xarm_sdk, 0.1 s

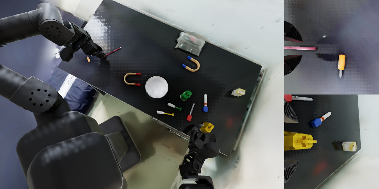R 503 -158 46, 81 30 -51, 35 -94 1, 69. L 228 491 48, 34 1 -94, -2 100 0, 27. Camera 228 19 808, 11 19 -98, 87 -49 0
right.set_servo_cartesian([503.1, -157.8, 46.1, 179.2, -59.5, 21.0])
right.set_gripper_position(624)
left.set_servo_cartesian([228.4, 490.6, 48.5, 179.9, 20.0, -178.8])
left.set_gripper_position(246)

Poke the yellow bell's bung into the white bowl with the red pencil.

right.set_servo_cartesian([509.4, -155.3, 36.7, 179.9, -60.2, 19.0])
right.set_gripper_position(635)
left.set_servo_cartesian([231.6, 491.6, 35.7, 179.8, 20.0, -178.6])
left.set_gripper_position(257)
